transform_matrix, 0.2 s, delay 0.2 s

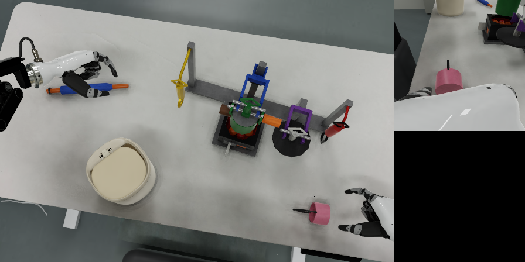R 288 -350 67, 8 88 -47, 100 -8 1, 71, tips -43 112 188, -38 194 193, -48 131 147, -67 136 137, -87 143 130. L 484 234 117, -18 -84 -51, 98 -18 -5, 42, tips 17 104 196, 16 178 199, 28 130 154, 49 134 149, 71 139 144. Camera 182 -23 967, 25 4 -97, 16 -99 0
right matrix: 0.029 0.996 0.079 0.288 0.465 -0.083 0.882 -0.350 0.885 0.011 -0.465 0.067; gripper: 0.071; thumb: -0.043 0.112 0.188; index: -0.038 0.194 0.193; middle: -0.048 0.131 0.147; ring: -0.067 0.136 0.137; little: -0.087 0.143 0.130
left matrix: 0.051 0.982 -0.183 0.484 0.514 -0.183 -0.838 0.234 -0.856 -0.052 -0.514 0.117; gripper: 0.042; thumb: 0.017 0.104 0.196; index: 0.016 0.178 0.199; middle: 0.028 0.130 0.154; ring: 0.049 0.134 0.149; little: 0.071 0.139 0.144

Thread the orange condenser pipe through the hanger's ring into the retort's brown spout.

right matrix: 0.012 0.999 0.046 0.273 0.526 -0.046 0.850 -0.346 0.851 0.014 -0.525 0.047; gripper: 0.077; thumb: -0.043 0.113 0.188; index: -0.038 0.193 0.193
left matrix: -0.040 0.999 -0.018 0.483 0.799 0.021 -0.601 0.338 -0.600 -0.038 -0.799 0.075; gripper: 0.049
